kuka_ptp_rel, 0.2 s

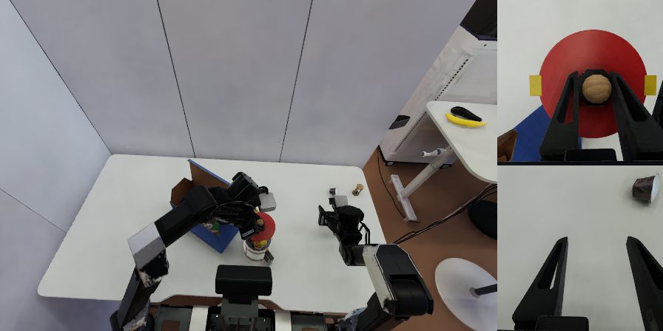R joints 4 98 -28 -42 1 1, 392 -303 68, 87 6 -49, 7 -100 0, 50. L joints -53 121 -137 69 -11 18, 248 -41 206, 16 -58 -80, -96 -27 0, 28. Camera -45 -3 853, 62 1 -78, 5 -100 3

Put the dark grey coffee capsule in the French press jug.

R: PTP_REL {A1 -1.54, A2 2.82, A3 -2.81, A4 0.27, A5 -1.00, A6 0.41}
R: GRIP(50.0)
L: GRIP(0.0)
